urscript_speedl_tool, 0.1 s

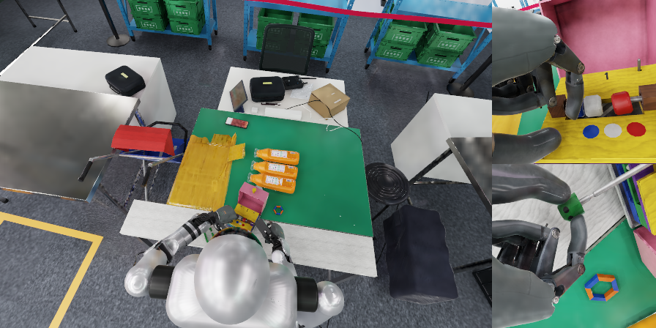R 133 1278 414, -53 75 38, 42 -16 89, 13, tips 22 110 107, 9 126 137, -4 97 79, -24 102 82, -45 98 76. L -32 1282 466, 39 91 14, -86 41 -30, 14, tips 6 -110 109, -3 -124 139, -11 -95 78, -31 -98 78, -52 -94 71. Camera 1341, 2 84 54, 100 -3 0

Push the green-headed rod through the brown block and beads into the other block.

speedl(in_tool([0.009, 0.002, 0.016, 0.00, 0.00, 0.00]), a=5) # right
rq_move(255) # right
set_thumb([0.000, 0.000, 0.000]) # right
set_index([0.000, 0.000, 0.000]) # right
set_middle([0.000, 0.000, 0.000]) # right
set_ring([0.000, 0.000, 0.000]) # right
set_little([0.000, 0.000, 0.000]) # right
speedl(in_tool([0.000, -0.002, -0.005, 0.00, 0.00, 0.00]), a=5) # left
rq_move(224) # left
set_thumb([0.000, 0.000, 0.000]) # left
set_index([0.000, 0.000, 0.000]) # left
set_middle([0.000, 0.000, 0.000]) # left
set_ring([0.000, 0.000, 0.000]) # left
set_little([0.000, 0.000, 0.000]) # left
